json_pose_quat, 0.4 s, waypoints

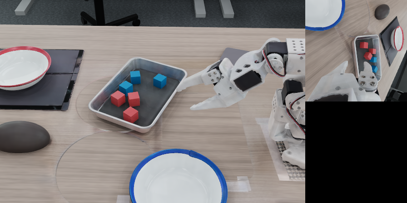R 184 -40 79, 70 -11 -70, 61 -41 68, 28. Camera 233 410 465, 2 -75 -66, -100 -3 0
{"arm": {"position": [0.184, -0.040, 0.079], "rotation": [0.249, 0.786, 0.483, 0.295], "gripper": 0.028}}

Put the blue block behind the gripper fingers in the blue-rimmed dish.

{"arm": {"position": [0.196, -0.073, 0.079], "rotation": [0.185, 0.896, 0.303, 0.267], "gripper": 0.027}}
